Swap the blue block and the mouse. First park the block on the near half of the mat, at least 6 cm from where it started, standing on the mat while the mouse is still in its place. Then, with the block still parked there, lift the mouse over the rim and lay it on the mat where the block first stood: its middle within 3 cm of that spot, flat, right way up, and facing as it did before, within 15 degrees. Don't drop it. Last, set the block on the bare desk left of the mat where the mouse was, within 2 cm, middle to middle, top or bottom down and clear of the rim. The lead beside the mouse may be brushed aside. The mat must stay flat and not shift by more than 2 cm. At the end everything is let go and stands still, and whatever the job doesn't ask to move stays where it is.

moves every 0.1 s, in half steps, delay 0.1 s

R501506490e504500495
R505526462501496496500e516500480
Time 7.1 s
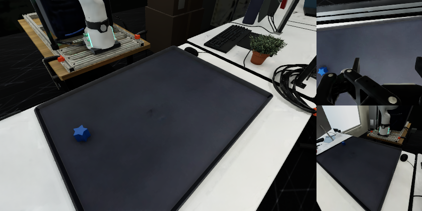C547 R486513402478596515580509559088e421444482

R507554417500492492500e531500457
R502590366502486486500e548504426
R489628318501482482500e558510396
R471662286502480480500e563522366
R475624339502484484500e547520393
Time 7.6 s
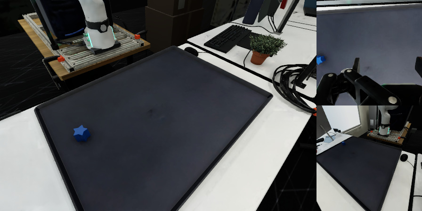C547 R485528380485598512576504565088e427446472

R458638332500484484500e542530381
R442650322495480482500e530542369
R411680300491478479500e517558349
R428638351494484484500e509548380
R411652357494484484500e498560373
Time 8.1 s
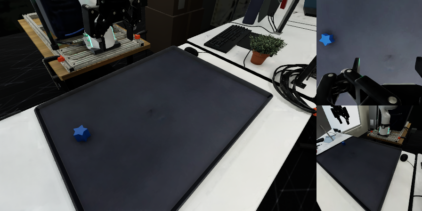C547 R472556351491599509569500572088e432451452

R404656367492482485500e488568378
R389664371488480484500e476576379
R378662387489482487500e470578386
R392638410491486489500e469572404
R429594436492490492500e475554433
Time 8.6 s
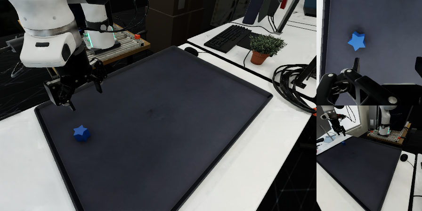C547 R449586330497600503562499578088e430462432

R471546456493492494500e487532463
R502510471495494496500
R514492479495496496500
R515488483497496497500
R510492488
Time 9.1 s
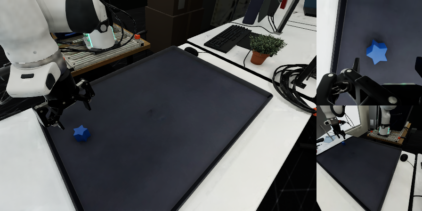C547 R442596325499600501560500580088e427468424

R505494491
R502496492
R501498496
hold
hold
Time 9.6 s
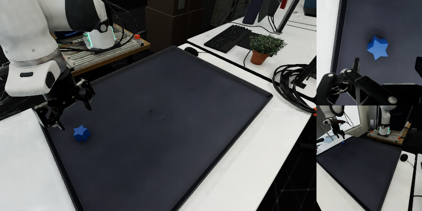C547 R443595324500600500559500581088e427468424

hold
hold
R493528494
R491550487
R491552487
R492556485498498499500
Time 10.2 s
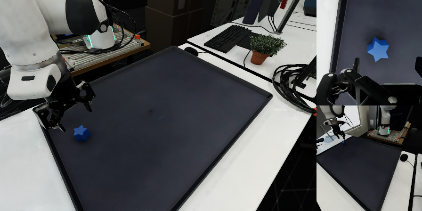C547 R442599323500600501558499581088e427470422

R496552486
R497544489
R499538489
R498530491
R498520491
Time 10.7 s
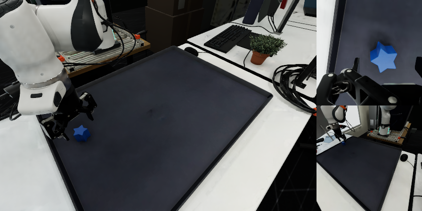C547 R442607323500600501558499582088e428474419

R498516493
R498516493
R500518494
R499520496
R499520496
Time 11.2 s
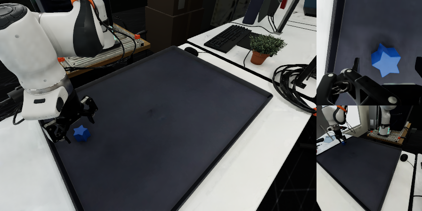C547 R441611322500600501558499582088e428476417

R499514496
R499508496
R498502493
R498500493
R499500496498500499460
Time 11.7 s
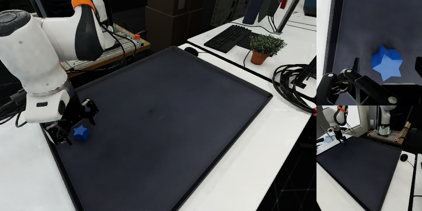C547 R441612322500600501558500582088e428477416

R499500498500500500460
R500502500500500500460
R500502500500500500460
R500500500500500500460
R500500500500500500460
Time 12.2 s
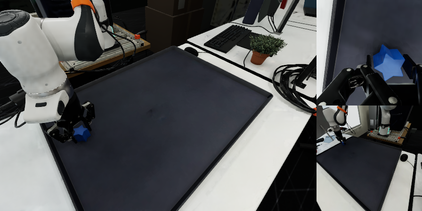C547 R441613322500600500558500582043e428477416

R500500500500500500460
R500500500500500500460
R500500500500500500460
R500500500500500500460
hold
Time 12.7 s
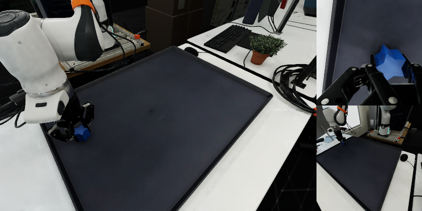C547 R441613321500600500558500582042e428476417

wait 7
R500484508
R500470515
R500466544500504500490
R500462575500510500490
R500462596502514501490
R500466612502520501490
R501470623499524502490
R501474629499528502490
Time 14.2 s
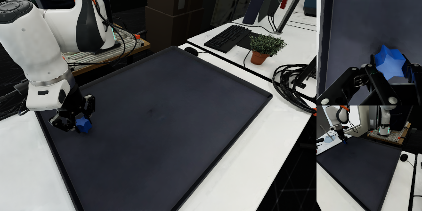C547 R441610330501600501561499579042e427471421

R499476608499524502490
R499480608499524502490
R497482605499524502490
R497484605499524502490
R497484599499522502490
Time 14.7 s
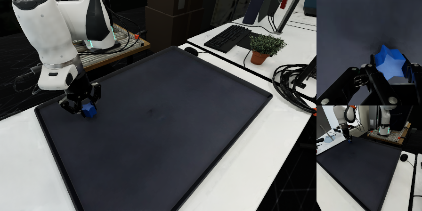C547 R441610348501600501571499570042e428463429

R499488585499518502490
R498490572498514501490
R500494560498512501490
R498494551499512502490
R500494544500510500490
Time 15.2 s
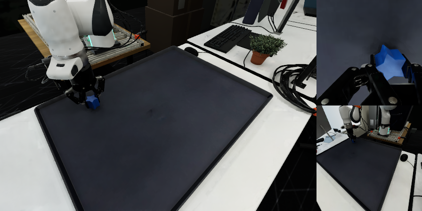C547 R441612358500600501575499566042e428460433

R501490534500508500490
R501492527498508501490
R502496523498506501490
R502500521499506502490
R501500519499506502490
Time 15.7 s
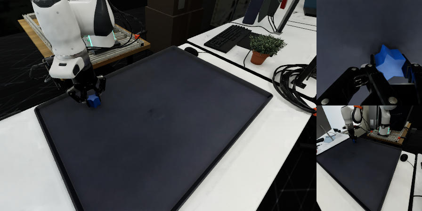C547 R441613360500600500576499565042e428460434

R501500519500506500490
R501500519500506500490
R501500519
R501500519
R501500519
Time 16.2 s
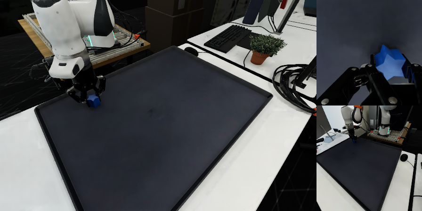C547 R441613360501600500576499565042e428460434

R501500519
R501500519
R501500519
R501500519499504502528
R501500519499504502528
R501500519499504502528
R501500519499504502520
R502498515499504502510
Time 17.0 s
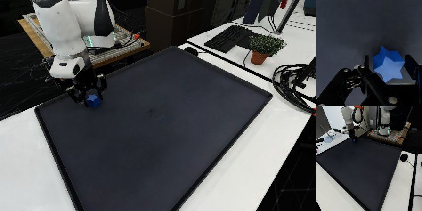C547 R441614361501600500576500564069e428460434

R502494509
R499492504
R498490501
R496490501
R498494501
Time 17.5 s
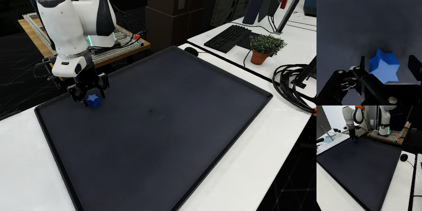C547 R441613362500600500578500563070e429459434

hold
hold
hold
R501478502
R501456502
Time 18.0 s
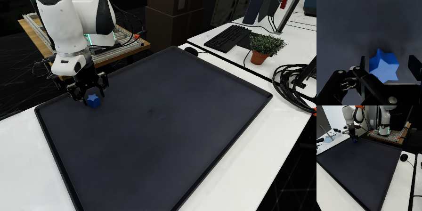C547 R441612362500600499577501563070e429458437

R516442517
R530434533
R549446553
R562462569
R568476577
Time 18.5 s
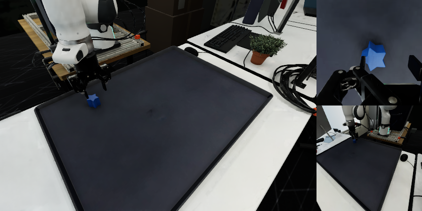C547 R447603366500600498577501563070e429454444

R571486578
R570492576
R571494572
R550494550
R551494548
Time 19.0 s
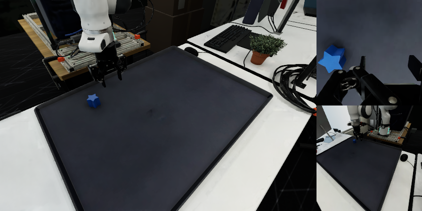C547 R460602380499600501577500564070e432451451

R553494548
R563496555
R553496542
R556496545
R557496547
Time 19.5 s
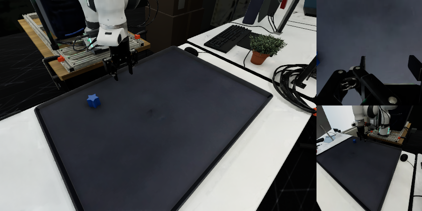C547 R470602390499600501577500564070e433449455

R566496554
R553496542
R557494543
R558494545
R568494554
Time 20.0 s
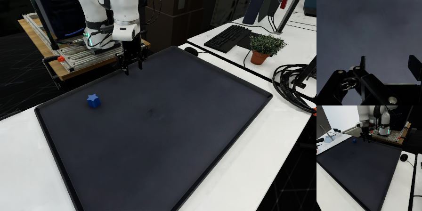C547 R479602398499600501577500564070e435449458

R555496542
R557496543
R560496546
R568496552
R555496540
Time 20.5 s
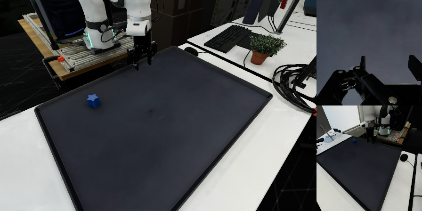C547 R490602409499600500577501563070e438448461

R558496543
R562496546
R570498555
R559498542
R563498543
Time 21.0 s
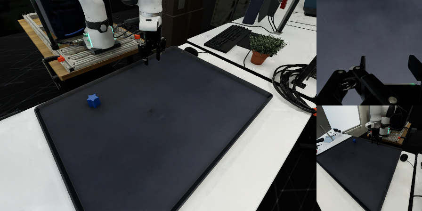C547 R500602419499600500577501564070e440448464

R567498544
R580498549
R566500537
R569504542
R572508545
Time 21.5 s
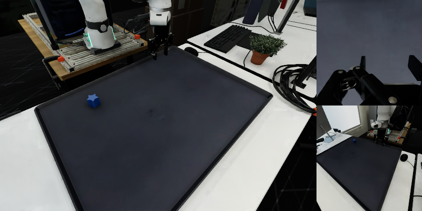C547 R510601428500600498577501564070e442448466

R582510554
R569510542
R572510547
R573510550506502502500
R579510558505502504500
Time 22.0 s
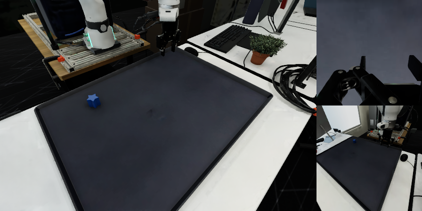C547 R520600437501600498577500563070e446449466

R564512545505500504500
R568512548505500504500
R571512549505500504500
R581512558505500505500
R566512548505500505500
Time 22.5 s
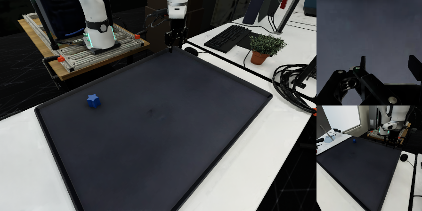C547 R531600447502600498577500564070e451451466

R569512551505502505500
R572512554505502505500
R581512560505502505500
R568512548
R566514548
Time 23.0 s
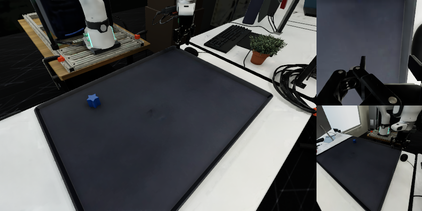C547 R542600457502600499577500563070e456453467

R561516542
R559516542
R555516540
R548516536
R539516525
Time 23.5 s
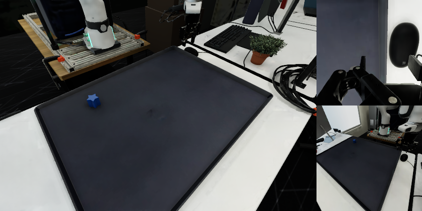C547 R549600463502600499578499563070e461455467

R533518522
R531518517
R529518516
R528520518
R526520518
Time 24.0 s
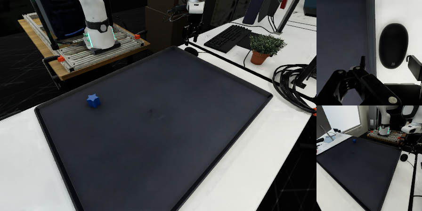C547 R553601467502600499578499563070e464457467

R526520518
R521518512
R519516507
R515514504
R514512502
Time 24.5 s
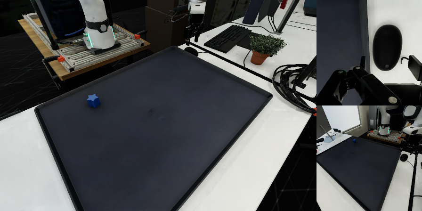C547 R555602469502600499578499563070e466458467

R512512501
R512512501
R510512503
R507510504
R505506504
